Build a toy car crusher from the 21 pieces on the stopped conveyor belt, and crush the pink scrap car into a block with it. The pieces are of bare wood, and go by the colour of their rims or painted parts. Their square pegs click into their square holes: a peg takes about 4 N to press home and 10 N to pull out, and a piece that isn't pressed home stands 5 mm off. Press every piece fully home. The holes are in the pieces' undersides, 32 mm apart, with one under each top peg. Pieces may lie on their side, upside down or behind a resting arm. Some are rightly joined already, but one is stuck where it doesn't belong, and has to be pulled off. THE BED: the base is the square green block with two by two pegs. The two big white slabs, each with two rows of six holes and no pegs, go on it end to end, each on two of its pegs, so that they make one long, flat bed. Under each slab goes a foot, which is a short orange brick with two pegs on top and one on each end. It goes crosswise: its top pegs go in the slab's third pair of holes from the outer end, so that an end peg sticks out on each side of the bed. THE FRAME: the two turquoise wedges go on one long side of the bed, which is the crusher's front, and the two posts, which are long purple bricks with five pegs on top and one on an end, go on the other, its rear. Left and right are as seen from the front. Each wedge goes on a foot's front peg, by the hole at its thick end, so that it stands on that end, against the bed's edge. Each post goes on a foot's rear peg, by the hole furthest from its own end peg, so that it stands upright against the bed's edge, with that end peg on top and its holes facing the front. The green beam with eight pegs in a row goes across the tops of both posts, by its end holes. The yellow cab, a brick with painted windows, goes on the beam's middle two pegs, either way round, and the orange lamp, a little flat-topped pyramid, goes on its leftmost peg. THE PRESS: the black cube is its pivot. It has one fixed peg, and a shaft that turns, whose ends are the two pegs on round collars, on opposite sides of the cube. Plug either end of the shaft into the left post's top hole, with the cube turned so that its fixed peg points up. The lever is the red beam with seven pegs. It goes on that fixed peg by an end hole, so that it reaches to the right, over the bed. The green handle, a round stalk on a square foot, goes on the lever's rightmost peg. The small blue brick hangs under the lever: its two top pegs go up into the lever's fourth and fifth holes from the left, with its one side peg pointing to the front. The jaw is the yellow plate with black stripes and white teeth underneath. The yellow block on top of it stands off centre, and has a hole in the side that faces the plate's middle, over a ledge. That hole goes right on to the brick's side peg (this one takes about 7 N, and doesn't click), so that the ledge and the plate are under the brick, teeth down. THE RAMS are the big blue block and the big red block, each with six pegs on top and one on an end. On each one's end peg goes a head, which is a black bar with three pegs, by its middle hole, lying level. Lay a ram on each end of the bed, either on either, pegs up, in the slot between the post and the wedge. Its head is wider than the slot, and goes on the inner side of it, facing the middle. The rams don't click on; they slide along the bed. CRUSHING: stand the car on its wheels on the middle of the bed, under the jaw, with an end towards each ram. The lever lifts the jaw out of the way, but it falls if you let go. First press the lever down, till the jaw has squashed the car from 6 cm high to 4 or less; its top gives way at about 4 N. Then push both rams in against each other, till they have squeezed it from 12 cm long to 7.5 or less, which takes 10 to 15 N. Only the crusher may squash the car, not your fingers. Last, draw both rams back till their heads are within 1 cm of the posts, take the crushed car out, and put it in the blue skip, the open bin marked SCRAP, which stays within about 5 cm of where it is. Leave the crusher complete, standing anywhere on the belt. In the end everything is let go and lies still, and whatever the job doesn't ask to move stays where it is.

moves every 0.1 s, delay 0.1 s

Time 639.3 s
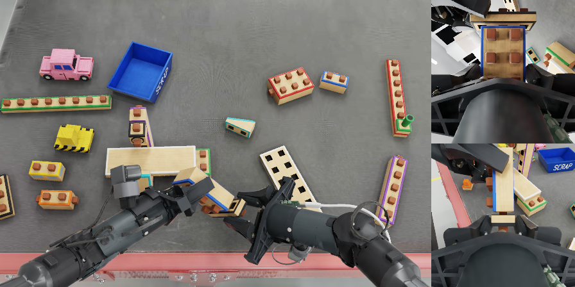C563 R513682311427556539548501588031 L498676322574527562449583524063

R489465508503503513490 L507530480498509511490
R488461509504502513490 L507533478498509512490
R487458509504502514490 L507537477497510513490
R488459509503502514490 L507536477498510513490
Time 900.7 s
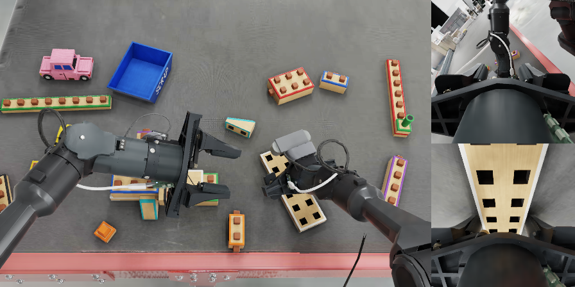C563 R545710344479587545408499460063 L512649314594534501478562425045

R500503500499500500460 L503489500497500494500
R500503500 L504489500497500494500
R500503500 L504488500497500494500
R500503500 L503488500497500494500
R500503500 L503489499497500494500
R500503500 L504489500497500494500
R500503500 L504488500497500494500
R500503500 L503489500497500494500
R500503500 L503489500497500494500
R500503500 L504488499497500494500
R500494501 L503488499497500494540
R499484502 L503488499497500494540
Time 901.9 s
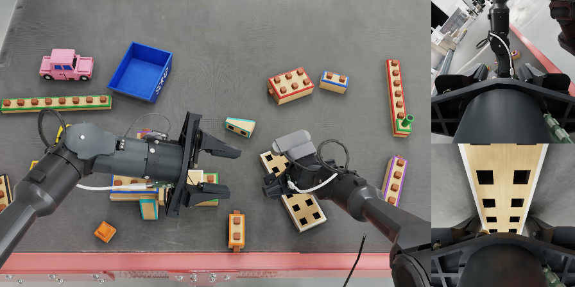C563 R545710344479587545408499460063 L512649314594534501478562425052

R499474502500503502490 L503488499497500494526
R499464504502505504490 L503488499497500494507
R499463503503510509490 L503488499497500494500
R498467501502514512490 L503490499497500495500
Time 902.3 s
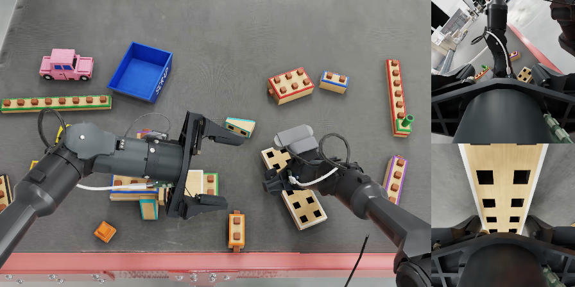C563 R545705344479587544407496463063 L513648314594533501479562425085

R499473498500516514490 L502493499498501496500
R498476497499518517490 L501496499
R498477497498518517490 L501498499
R498478496498518517490 L501498499
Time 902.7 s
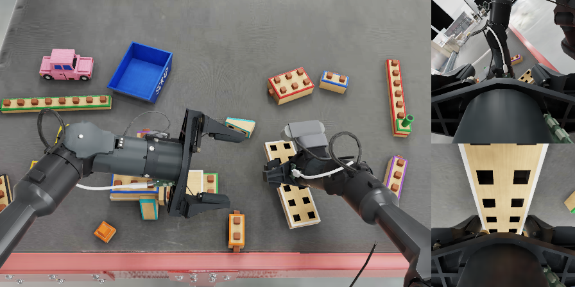C563 R544699343474585546404482479063 L513646314595530501481562424085

R498479494497518518490
R498480494496518518490
R497481493496517518490
R496482492495517518490
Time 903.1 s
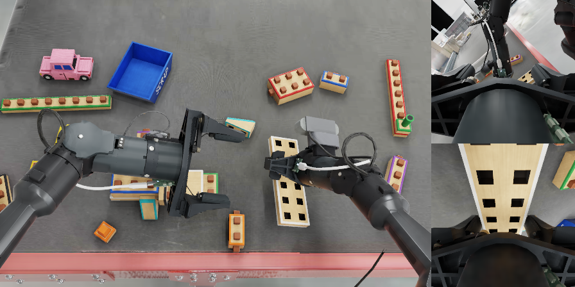C563 R543694341469582548406465499063 L513646314596530501481562424085

R495482492495517519490
R495483491495516519490
R495483491495516519490
R494482491495515519490
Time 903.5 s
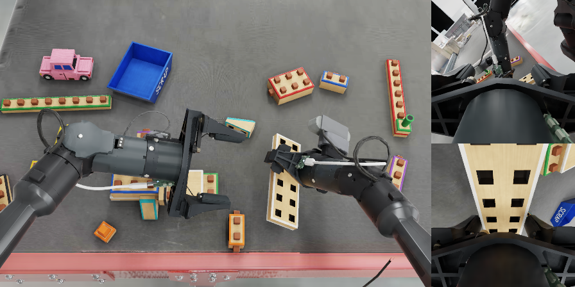C563 R542690339464579549415450518063 L513646314596529500481562424085

R493482492494515520490
R492482491494515520490
R492482491493514521490
R491481491493514521490
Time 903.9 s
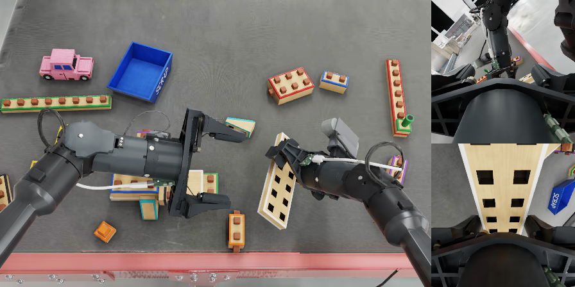C563 R540685337458575551430437535063 L513646314596529500481562424085

R490481491493513521490
R490481491493513522490
R489481491493513523490
R488480491492512523490
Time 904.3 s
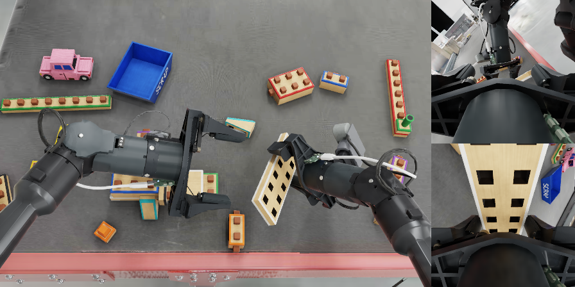C563 R538681335452570552450429550063 L513646314596529500481562424085

R487479491492511523490
R487479490492511524490
R487479490492510524490
R487479489491510525490
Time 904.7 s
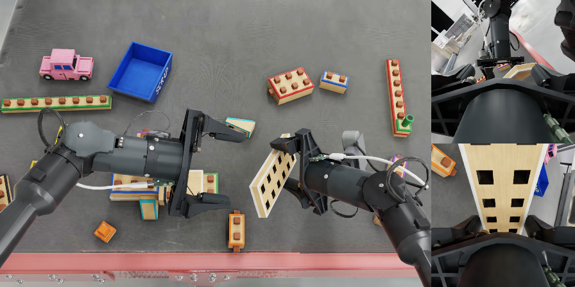C563 R536676333446564555474425561063 L513646314596529500481562424085

R487478489491509525490 L503505503
R486478489491508525490 L506510505
R487481488491507523490 L508514507
R487483489492506521490 L509514508
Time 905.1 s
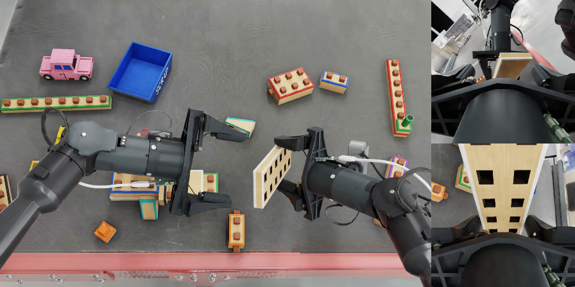C563 R534671331441557557498428569063 L514647315596529499481562424085

R489486490493504518490 L508512506
R490489491495502515490 L507510505
R491492492496500512490 L506508504
R490493492496499510490 L505508503
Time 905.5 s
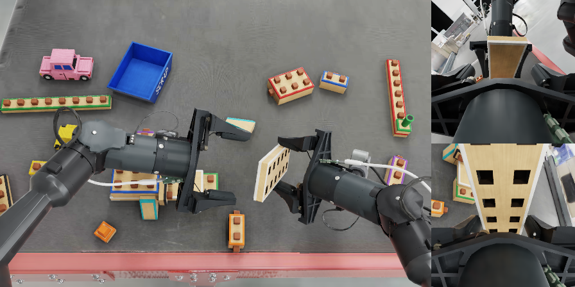C563 R533668330439553559512433573063 L516651318596529499481561423085

R490493492496499510490 L505507502
R490493492496499510490 L505507502
R491493492496499510490 L505506501
R491493493497498509490 L503504500
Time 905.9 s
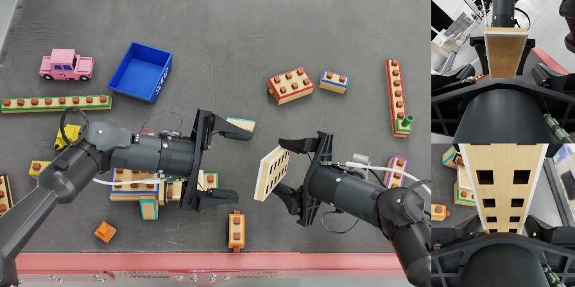C563 R533669329438552559516435574063 L517654319596529500481561423085

R491492494498498508490 L502502499
R490492494498497507490 L501500498
R490492494499497507490 L501499497
R490493494499497506490 L501499497
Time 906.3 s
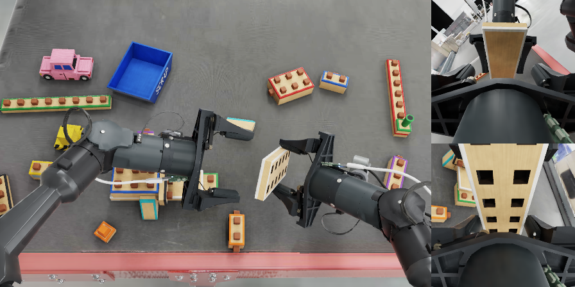C563 R533669329438552559518436575063 L518655320596529500481561423085

R490493494499497506490 L501499497
R491493495499497506490 L501499497
R491493495499497506490 L501499497
R491493495499497506490 L501499497
R491493495499497506490
R491493495499497506490
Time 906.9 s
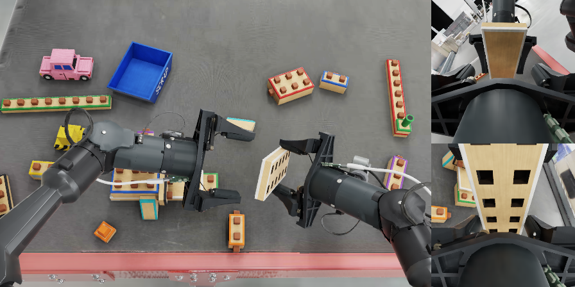C563 R533669328438552559518436575063 L518655320596529500481561423085

R491493495499497506490
R490493495499497506490
R491493495499497506490
R492494495499497505490
R492495495499497504490
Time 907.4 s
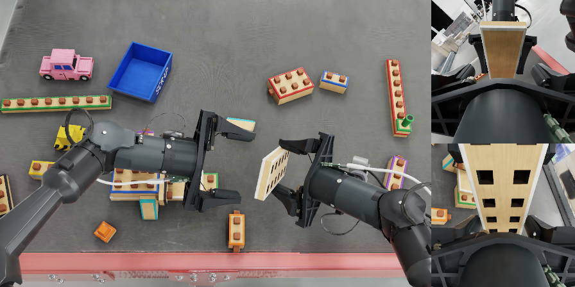C563 R533668328437551559519437575063 L518655320596529500481561423085

R493495496499498504490
R493495496499498504490
R494495496499498504490
R494495497499498504490
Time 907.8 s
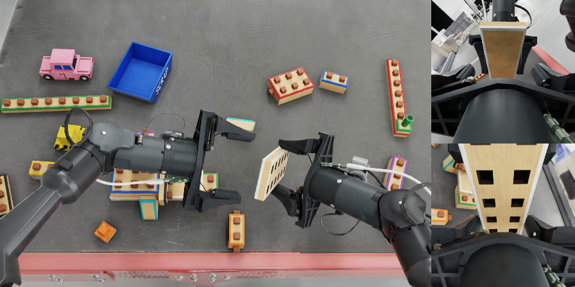C563 R532668328437551559519437575063 L518655319596529500481562423085

R494495497499498504490
R494495496499498504490
R494495496499498504490
R493495496499497504490
R493496496499497504490
R493496496499497504490
R494495497499498504490
R494495497499498504490
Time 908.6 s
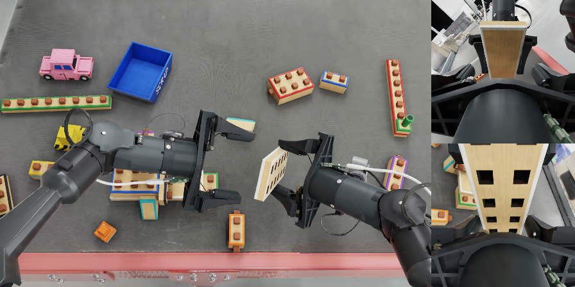C563 R532668328436551558519437575063 L518655319596529500481562423085

R494496497499498504490
R494495497499498504490
R494496497499498504490
R494496497499498504490
R494496497499498504490
R494495497499498504490
R494496497499498504490
R495496497499498503490
R495496498500498503490
R496496498500498503490
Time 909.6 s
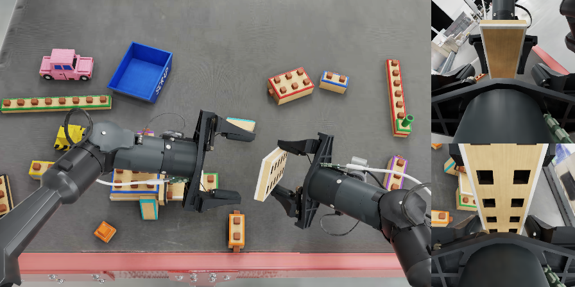C563 R532668328436550558519438576063 L518655319596529500481562423085

R496497498500498503490
R496497498499498502490
R495497498
R496497498499499503490
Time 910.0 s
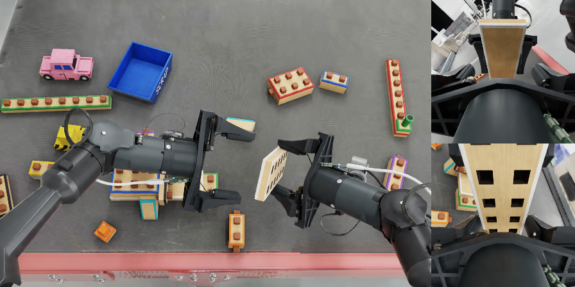C563 R532667328435550558520437576063 L518655319596529500481562423085

R496497498
R496497498 L504502501
R496497498 L508503502500500499500
R496497498 L516505503500501498500
R496498498 L521507505500502497500
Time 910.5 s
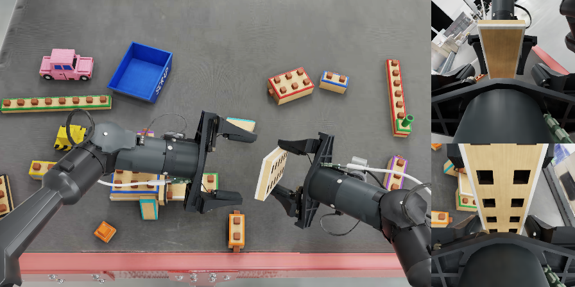C563 R532667328436550558520438576063 L519655319596529499481562424085

R496497498 L518506506500501497500
R496497498 L517504505
R495497498 L515502503
R495497498 L515501502
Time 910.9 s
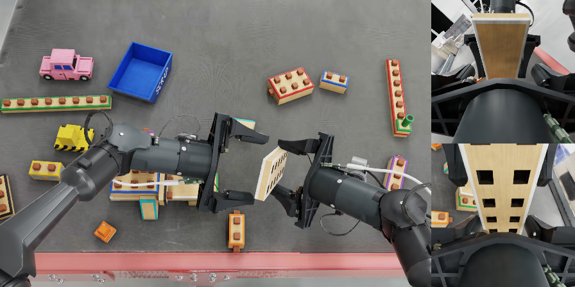C563 R532667328436550558520438576063 L525658320596527498481562424085

R496497498 L511500502
R496498498 L510499502
R496497498 L509499502
R496497498 L510499501
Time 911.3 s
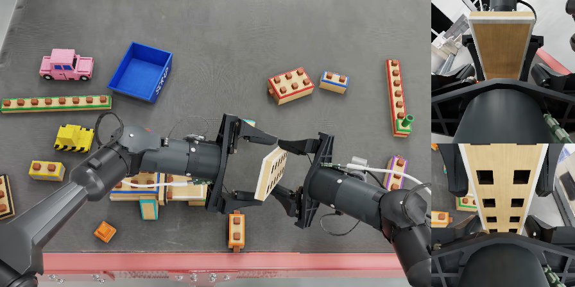C563 R532667328436550558520438576063 L528658320596527498481562424085

R497497498 L508499501
R497497498 L508498501
R496497498 L508498502
R495497498 L507498502
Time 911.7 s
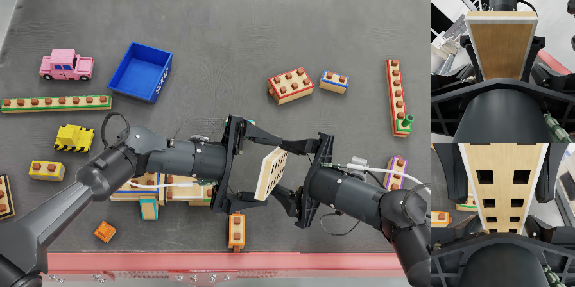C563 R532667328436550558520438576063 L530659320596527498481562424085

R496497498 L505498502
R496497498 L503498501
R496497498 L502497501
R496497498 L502497501
R496497498 L502497501
R496497498 L502497501
R496497498 L502497501
R496497498 L502498501
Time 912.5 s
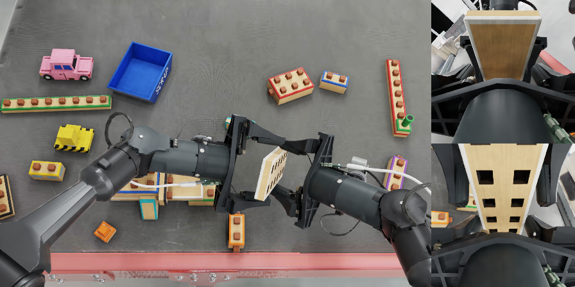C563 R532667328435550558520438576063 L531659320596527499482562424085

R496497498
R496498498
R497498498
R497498499
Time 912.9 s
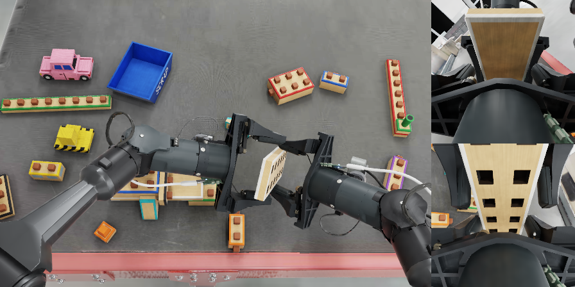C563 R532667327435549558520438576063 L531659320596526499482562424085

R498499499
R498499499
R498499499
R497499498
R497499498
R498499499
R498499499
R498499499
R498499499
R498499499 L500501500
R498499499 L501503501499501500500
R498499499 L501502500
R498499499
R498499499
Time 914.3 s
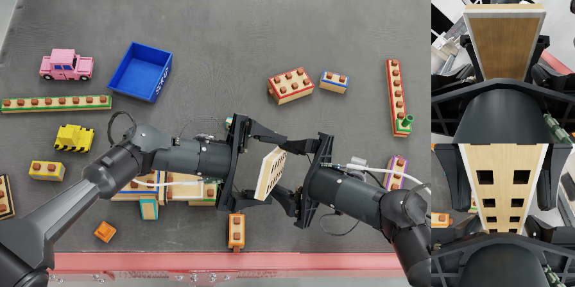C563 R531667327435549558520438576063 L532659321596526498482562424085

R498499499
hold
hold
hold
